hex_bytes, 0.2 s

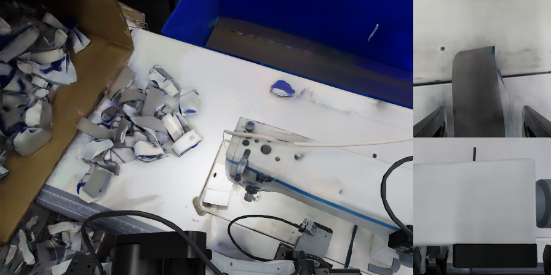R 362 503 104, 16 89 44, 94 0 -35, 98. L 204 792 81, 27 90 34, 90 -11 -43, 62. Camera 812, 0 90 43, 100 0 0

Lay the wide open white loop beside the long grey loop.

8008008008008008000008067EC6F580180F7FF5E2
